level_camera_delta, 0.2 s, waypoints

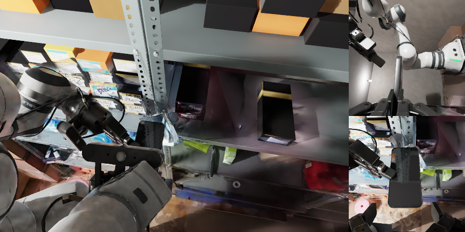R -78 493 145, 5 83 56, 99 2 -12, 89. L -105 541 230, 80 0 -60, -2 100 -2, 11. Camera 1200, 0 86 51, 100 0 0

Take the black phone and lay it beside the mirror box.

R502500501500501500501 L500501501500500500489
